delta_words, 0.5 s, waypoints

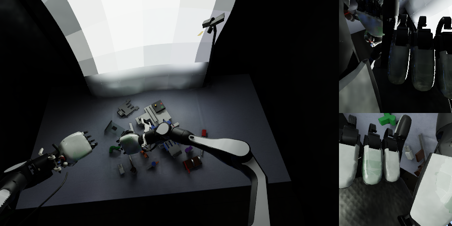R -170 890 300, 3 99 -10, 94 0 35, 41, tips 51 107 66, 57 44 73, 21 75 0, 32 74 -16, 44 72 -32. L -352 759 204, 16 98 -10, 71 -5 70, 51, tips 36 -112 69, 39 -39 77, 15 -76 5, 30 -74 -7, 46 -73 -20. Camera 953, 0 89 45, 100 0 0

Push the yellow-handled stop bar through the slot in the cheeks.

R left 4 down 19 near 3 tipaway 0 close 3t500500500i500500500 L right 0 tipaway 0 open 6t500501500i500499500
